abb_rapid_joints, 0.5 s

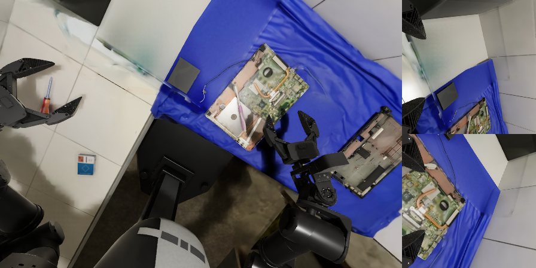R joints -10 -18 12 -120 -3 64 35, 511 -104 148, 58 53 -62, 64 -77 -6, 92. L joints 32 9 60 -141 1 45 -77, 275 436 239, 75 -33 -58, -41 -91 -1, 92. Camera 433 153 709, -21 -14 -97, 54 -84 0
T_ROB_R: MoveAbsJ [-9.7,-18.1,11.8,-119.7,-2.9,64.4,34.6], vmax, fine, tool0;
T_ROB_R: g_MoveTo 92.4;
T_ROB_L: MoveAbsJ [32.2,8.5,59.8,-141.0,0.6,45.1,-77.5], vmax, fine, tool0;
T_ROB_L: g_MoveTo 92.4;

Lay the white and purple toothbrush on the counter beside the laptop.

T_ROB_R: MoveAbsJ [-14.4,-21.9,31.9,-116.8,-13.1,70.1,16.5], vmax, fine, tool0;
